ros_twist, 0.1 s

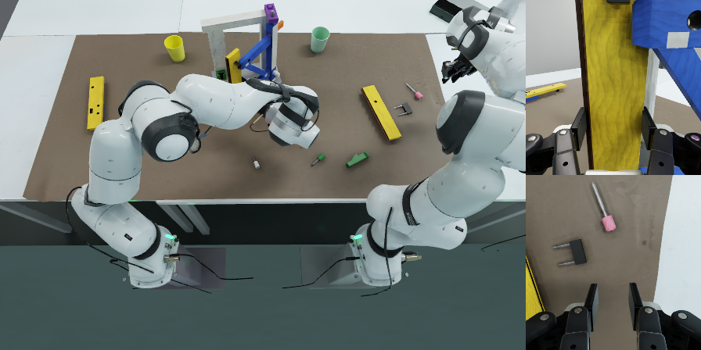R 505 -655 186, 10 0 -99, 8 -100 0, 31. L 499 94 173, 66 75 0, 75 -66 -1, 57. Camera -226 3 1034, 40 0 -92, -1 -100 0

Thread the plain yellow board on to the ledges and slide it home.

right_twist: {linear: {x: 0.000, y: 0.000, z: 0.000}, angular: {x: 0.00, y: 0.00, z: 0.00}}
right_gripper: {position: 0.032}
left_twist: {linear: {x: 0.000, y: 0.000, z: 0.000}, angular: {x: 0.00, y: 0.00, z: 0.00}}
left_gripper: {position: 0.017}
